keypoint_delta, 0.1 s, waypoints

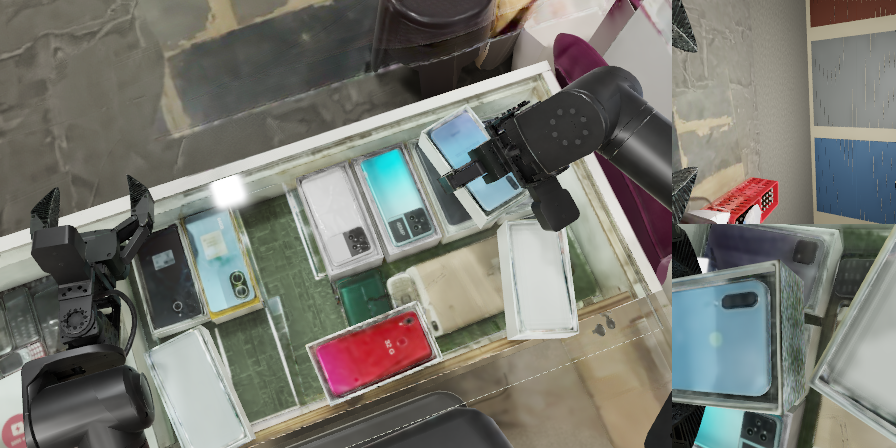R 218 1043 399, -14 97 22, -84 0 -54, 87. L -337 895 333, -18 29 94, 98 0 19, 95. Camera 1052, 0 96 28, 100 0 0

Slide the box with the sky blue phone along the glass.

R499471501490499495507499506
